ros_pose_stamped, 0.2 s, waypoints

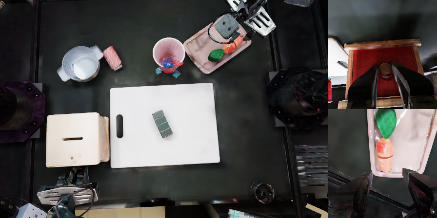R 198 -266 109, -2 -2 -100, 80 60 -2, 47. L -188 237 58, 58 2 -82, -2 100 0, 17. Camera -134 -23 712, 17 0 -99, -5 -100 -1
right_pose: {position: {x: 0.1985, y: -0.2665, z: 0.1093}, orientation: {x: -0.446, y: -0.895, z: 0.012, w: 0.005}}
right_gripper: {position: 0.0466}
left_pose: {position: {x: -0.1883, y: 0.2372, z: 0.0583}, orientation: {x: -0.010, y: 0.953, z: 0.005, w: 0.303}}
left_gripper: {position: 0.0173}

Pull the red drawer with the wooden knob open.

right_pose: {position: {x: 0.1986, y: -0.2662, z: 0.1093}, orientation: {x: -0.446, y: -0.895, z: 0.012, w: 0.005}}
right_gripper: {position: 0.0471}
left_pose: {position: {x: -0.2066, y: 0.2371, z: 0.0557}, orientation: {x: -0.010, y: 0.952, z: 0.009, w: 0.304}}
left_gripper: {position: 0.0111}
